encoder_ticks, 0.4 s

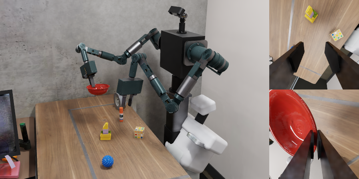R joints -35 96 93 -56 25 115 -6, 589 -139 278, -12 46 -88, 28 -83 -48, 5. L joints -124 -93 133 -113 -19 129 17, 464 222 263, 19 -3 -98, -93 -33 -16, 41. Camera 944 1675 914, -32 -88 -34, -94 34 0
1653,3135,3112,1412,2328,3357,1985,5,643,995,3557,758,1829,3520,2238,41

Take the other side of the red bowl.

1674,3137,3109,1450,2326,3353,1958,0,518,950,3640,853,1731,3430,2488,40
